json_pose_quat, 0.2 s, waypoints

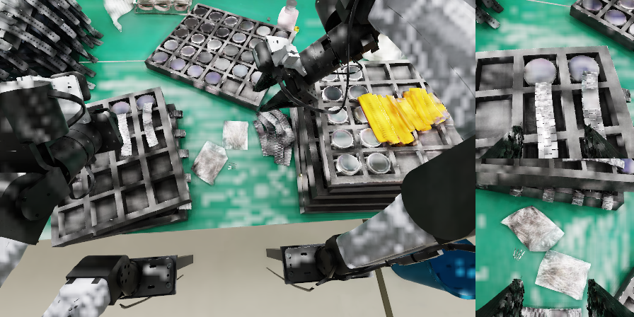R 317 -82 212, -6 71 -70, 97 20 12, 44. L 300 238 183, 79 11 -61, 16 -99 4, 41. Camera 51 -2 547, 38 -6 -92, -7 -100 3
{"right": {"position": [0.317, -0.082, 0.212], "rotation": [0.260, -0.564, -0.730, -0.285], "gripper": 0.044}, "left": {"position": [0.300, 0.238, 0.183], "rotation": [0.019, -0.893, -0.081, -0.442], "gripper": 0.041}}

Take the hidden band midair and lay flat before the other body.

{"right": {"gripper": 0.045}, "left": {"position": [0.293, 0.240, 0.194], "rotation": [0.032, -0.932, -0.087, -0.351], "gripper": 0.045}}
